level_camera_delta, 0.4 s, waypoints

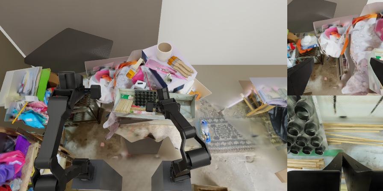R 115 874 440, -3 87 50, 100 6 -5, 0. L -275 674 439, 0 68 73, 100 1 -1, 86. Camera 864, 1 86 51, 100 -1 0

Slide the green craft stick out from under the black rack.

R496503504501500501500 L500500500
